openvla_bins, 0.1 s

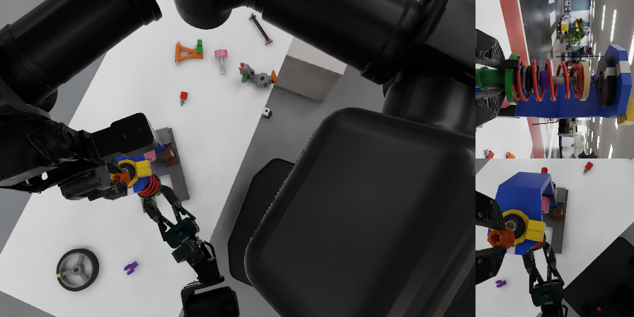R -233 39 577, 0 17 99, 38 91 -16, 22. L -228 84 786, -61 -77 19, 79 -60 12, 26. Camera 958, 0 -18 -98

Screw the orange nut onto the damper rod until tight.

128 128 128 128 128 128 0 128 128 128 128 128 129 0
